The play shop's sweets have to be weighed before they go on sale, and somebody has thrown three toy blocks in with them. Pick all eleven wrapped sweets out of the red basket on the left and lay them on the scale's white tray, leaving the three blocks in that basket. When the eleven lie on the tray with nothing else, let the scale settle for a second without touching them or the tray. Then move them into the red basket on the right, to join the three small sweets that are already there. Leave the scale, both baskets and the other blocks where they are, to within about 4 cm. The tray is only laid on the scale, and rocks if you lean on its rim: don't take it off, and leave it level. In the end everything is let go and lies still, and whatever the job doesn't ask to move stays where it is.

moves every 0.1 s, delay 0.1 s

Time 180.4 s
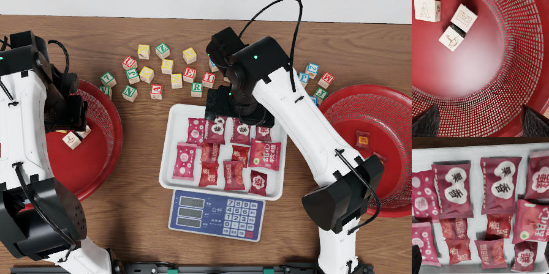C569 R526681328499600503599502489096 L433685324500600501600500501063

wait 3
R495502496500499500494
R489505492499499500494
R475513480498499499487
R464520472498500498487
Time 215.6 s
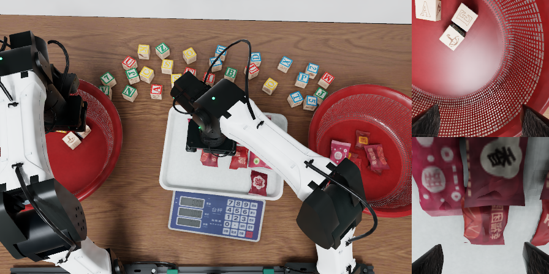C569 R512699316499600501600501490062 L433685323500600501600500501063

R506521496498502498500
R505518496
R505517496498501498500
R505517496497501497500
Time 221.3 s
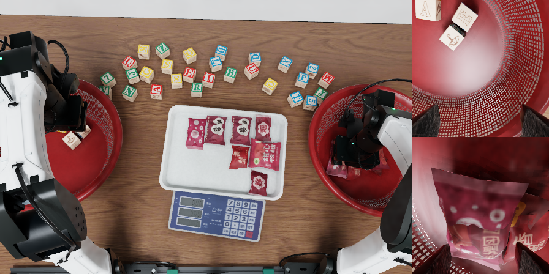C569 R601720316500600497599500488050 L433685323500600501600500501063

R500497502
R500497502
R500497502
R500497501
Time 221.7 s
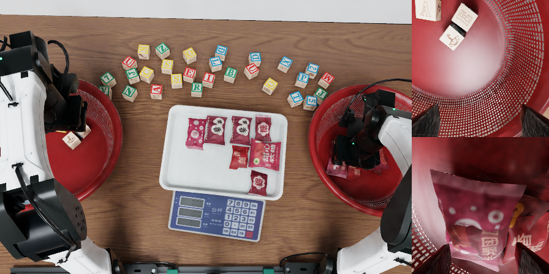C569 R602720316500600498599500488050 L433685323500600501600500501063

R500497501
R500498501
hold
R500490500
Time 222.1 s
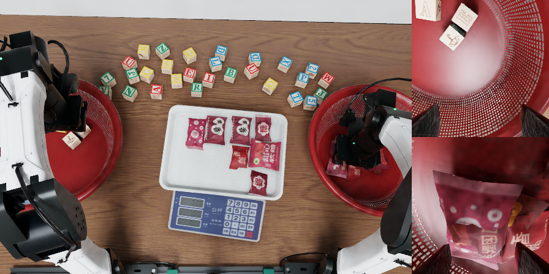C569 R602719316500600499599500488050 L433685323500600501600500501063

R500481500
R500455503
R502433508
R487423512505501499500
R472424511506501498500
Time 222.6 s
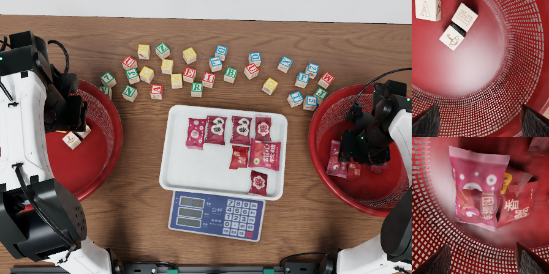C569 R601705314499600495599500488050 L433685323500600501600500501063

R444452509504502499500
R424476508503503499500
R413495503500505500500
R412500500499508500500
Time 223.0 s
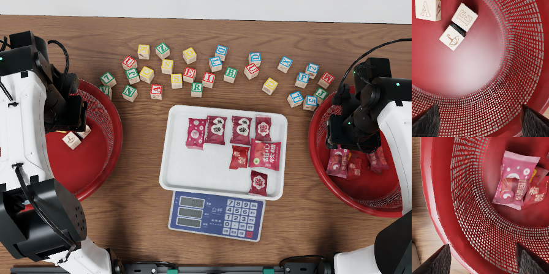C569 R583690317501600500600499493050 L433685323500600501600500501063

R412501501500510500500
R412504502499511500500
R418508501497511500505
R424509500497511500505
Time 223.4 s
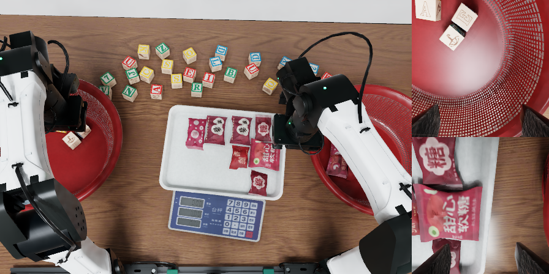C569 R553689317501600502600500494052 L433685323500600501600500501063

R444507500498510500500
R460506499498509499500
R479505500498507499500
R488505501498505498500
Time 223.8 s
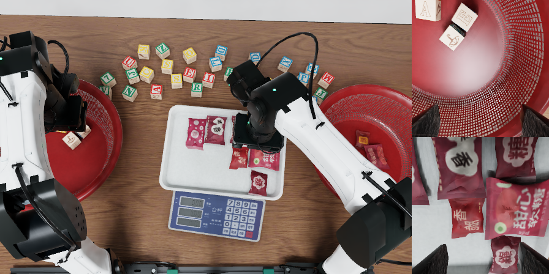C569 R536690317499600502599501488055 L433685323500600501600500501063

R493505500498503498500
R494505500498502498500
R494505499498501498500
R494505499498501498500
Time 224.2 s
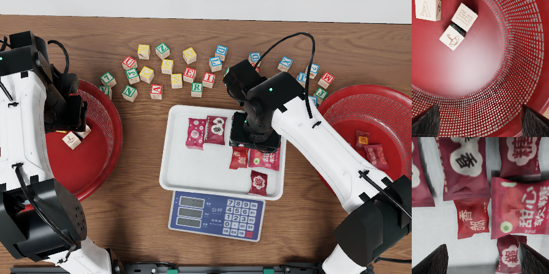C569 R534690317499600502599501485055 L433685323500600501600500501062

R496505500
R498503500
hold
hold
